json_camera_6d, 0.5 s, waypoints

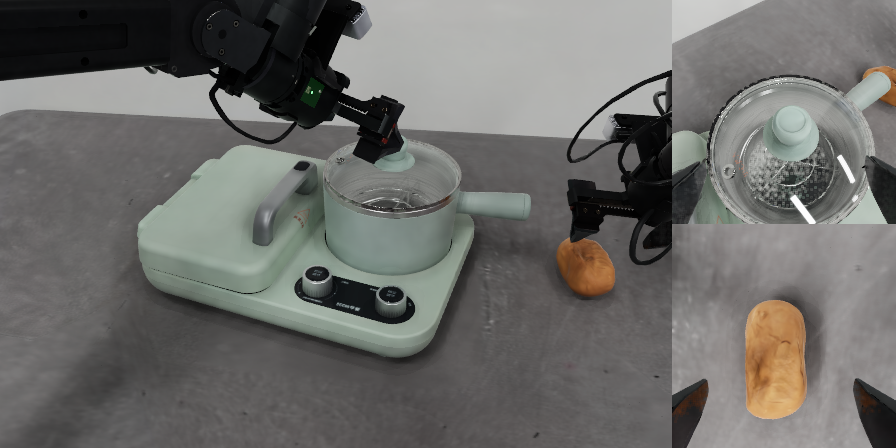R 319 18 804, -14 48 87, 99 10 10, 87. L 24 -100 733, 53 21 82, 72 40 -57, 91. Camera 562, 0 -81 -58
{"right": {"position": [0.319, 0.018, 0.804], "rotation": [0.042, -0.873, 0.486, 0.990, 0.103, 0.098], "gripper": 0.087}, "left": {"position": [0.024, -0.100, 0.733], "rotation": [0.446, -0.893, -0.060, 0.719, 0.398, -0.570], "gripper": 0.091}}

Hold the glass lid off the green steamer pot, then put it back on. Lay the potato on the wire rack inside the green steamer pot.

{"right": {"position": [0.318, 0.020, 0.806], "rotation": [0.041, -0.869, 0.493, 0.990, 0.103, 0.100], "gripper": 0.085}, "left": {"position": [0.026, -0.097, 0.736], "rotation": [0.452, -0.890, -0.058, 0.717, 0.401, -0.571], "gripper": 0.087}}
